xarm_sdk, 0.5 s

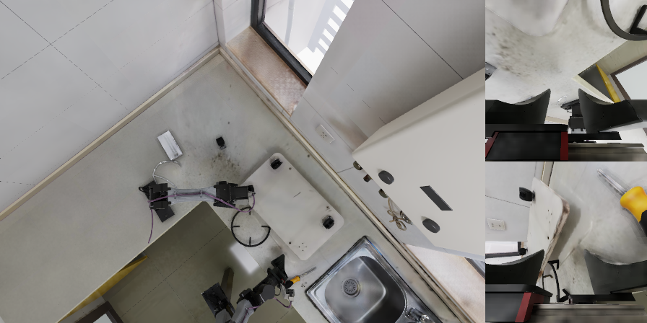R 363 -271 74, 93 1 -36, -32 -47 -82, 87. L 284 160 118, 0 1 -100, -64 -76 -1, 62. Camera 343 46 1491, 9 13 -99, 84 -55 0
right.set_servo_cartesian([363.4, -271.4, 73.8, -113.7, -25.7, -78.8])
right.set_gripper_position(850)
left.set_servo_cartesian([284.3, 160.0, 117.8, -179.5, 0.3, -40.1])
left.set_gripper_position(603)

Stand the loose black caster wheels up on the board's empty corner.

right.set_servo_cartesian([364.0, -271.3, 75.1, -113.4, -25.8, -79.0])
left.set_servo_cartesian([308.1, 214.0, 130.3, -179.7, -2.7, -13.2])
left.set_gripper_position(653)
